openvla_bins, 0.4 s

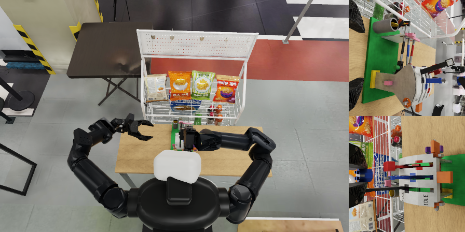R 72 76 1201, 2 -12 99, -100 -5 1, 22. L -131 102 1340, 88 20 43, 5 86 -50, 80. Camera 1347, 1 -50 -86

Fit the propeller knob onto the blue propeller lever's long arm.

125 133 133 128 128 128 0 128 128 128 128 128 128 218
